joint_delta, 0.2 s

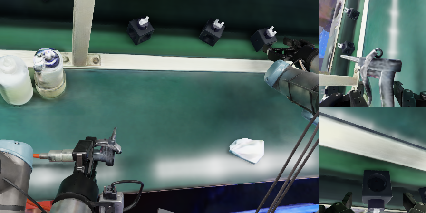R joints -106 -128 -105 -3 129 -44, 679 -465 62, 59 49 -64, -64 77 0, 87. L joints -167 -84 -149 -21 141 -179, 147 -7 135, 79 0 -61, -58 -32 -75, 55. Camera -5 0 862, 38 -16 -91, 23 -94 27

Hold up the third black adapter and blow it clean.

R472550481450515470501 L500500500500500500459
